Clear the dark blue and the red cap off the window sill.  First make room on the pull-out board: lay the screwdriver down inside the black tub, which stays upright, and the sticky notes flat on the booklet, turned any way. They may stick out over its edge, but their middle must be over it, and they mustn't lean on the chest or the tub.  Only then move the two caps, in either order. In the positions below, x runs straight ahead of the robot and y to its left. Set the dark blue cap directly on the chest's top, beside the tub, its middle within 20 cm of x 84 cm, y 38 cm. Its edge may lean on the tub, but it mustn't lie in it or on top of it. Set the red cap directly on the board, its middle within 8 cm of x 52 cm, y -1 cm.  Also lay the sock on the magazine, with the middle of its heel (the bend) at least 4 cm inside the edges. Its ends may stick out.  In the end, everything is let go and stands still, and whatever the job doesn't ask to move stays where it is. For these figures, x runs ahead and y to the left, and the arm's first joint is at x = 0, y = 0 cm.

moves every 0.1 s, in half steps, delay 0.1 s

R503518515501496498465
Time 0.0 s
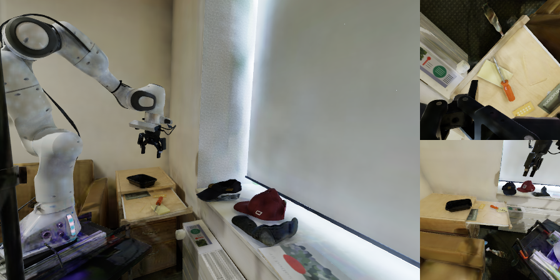C507 R425554503487599506409486538091e360446414

R503534531499492497465
R507566561499484495467
R509594586499478495477
R512618608498472492487
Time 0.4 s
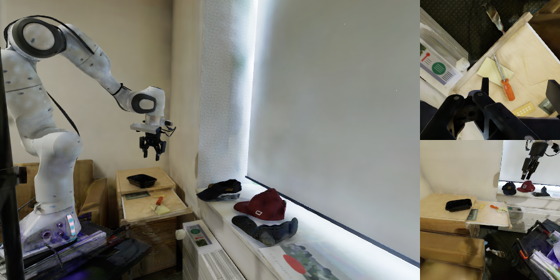C507 R425559507489599506407488535065e363445419

R517630620497470494500
R522634627495468493500
R524636631495468493500
R528636633498468492500
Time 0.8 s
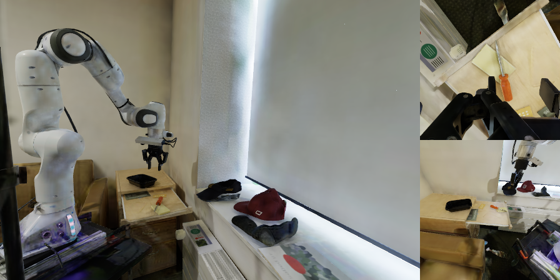C507 R426576522493600503402493520056e371446439

R527636635498468492500
R526626625499472493500
R525616618499474493500
R522592595500478496500
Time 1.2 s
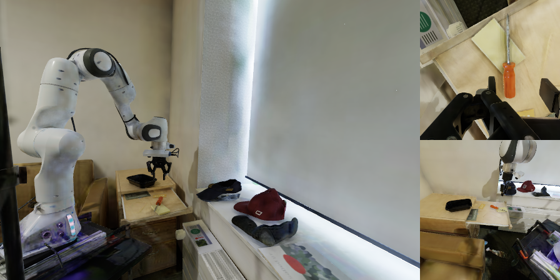C507 R428595539498600500400498505056e379454462

R520570578500482496500
R516542553501490498500
R512518535503494499500
R509504524
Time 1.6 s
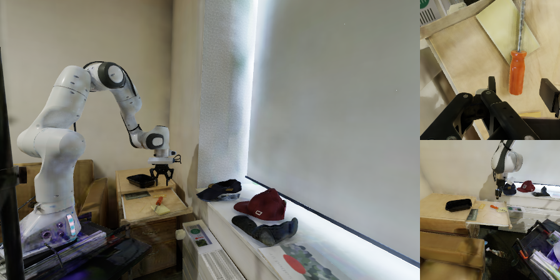C507 R429606548500600499400500497056e382462475

R505496515
R505496512
R502498508
R501498507
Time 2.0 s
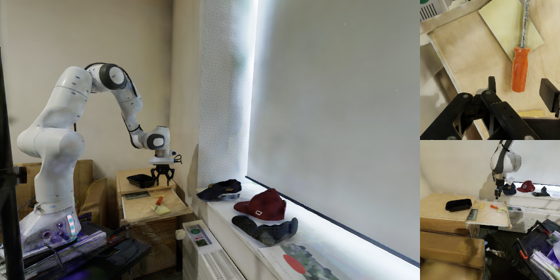C507 R430606549500600500400500496056e383463476

R501500505
hold
hold
hold
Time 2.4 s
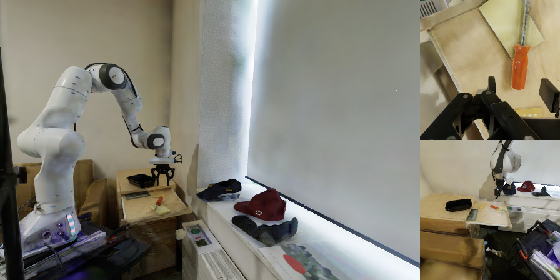C507 R430606550500600500400500496056e383463476

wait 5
R487522506
R475546516
R464582523
R460608526
R469618522
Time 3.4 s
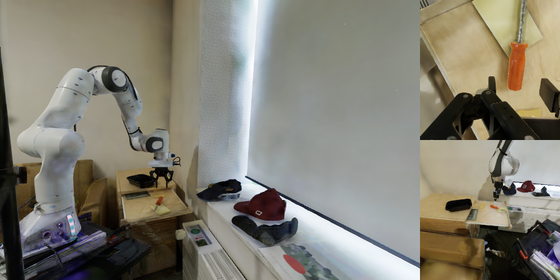C507 R427612552499600501400499495056e383467479

R481616517
R492594514
R500570512
R503544511
